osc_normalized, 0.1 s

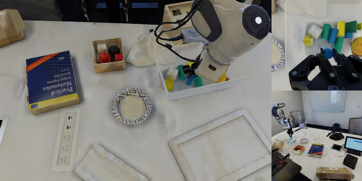R 588 345 112, -23 -13 -96, -26 96 -6, 29. Camera 986 145 749, -46 -1 -89, -1 100 -1

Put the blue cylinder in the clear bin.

[-0.002, 0.001, -0.046, -0.001, -0.003, -0.001, 0.99]
